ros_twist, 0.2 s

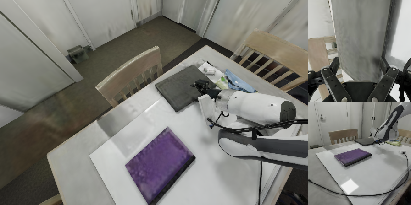R 748 -168 57, 72 -13 -68, -68 8 -73, 88. Camera 655 194 544, 34 -29 -89, -65 -76 0

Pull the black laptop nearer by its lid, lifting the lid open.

twist: {linear: {x: 0.026, y: -0.004, z: -0.002}, angular: {x: 0.00, y: 0.00, z: 0.00}}
gripper: {position: 0.088}
